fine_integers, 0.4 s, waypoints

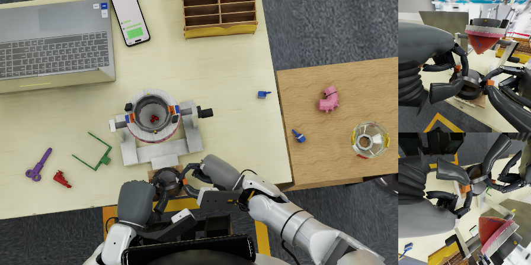R 248 -19 113, -12 94 -33, 99 12 -4, 10, tips 64 101 103, 65 118 142, 46 91 76, 21 106 83, 1 113 79. L 240 25 110, 34 -50 -80, -94 -10 -34, 5, tips 58 -116 84, 55 -128 120, 32 -104 59, 13 -114 66, -8 -116 61. Camera 140 -43 1233, 20 -2 -98, -12 -99 0
24771,-1904,11259,-13649,-14925,-9254,1033,6400,10070,10344,6476,11834,14162,4574,9053,7562,2071,10579,8308,99,11329,7873,23960,2544,11025,20316,-20264,9474,457,5792,-11590,8355,5489,-12782,12035,3188,-10367,5909,1289,-11372,6615,-824,-11557,6108

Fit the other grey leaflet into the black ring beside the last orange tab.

24803,-1355,11257,-13663,-14935,-9269,0,6417,10048,10426,6467,11811,14152,4577,9058,7552,2071,10579,8308,99,11329,7873,24006,2562,11003,20351,-20239,9449,0,5792,-11589,8361,5480,-12734,12009,3188,-10367,5908,1289,-11372,6615,-824,-11557,6107
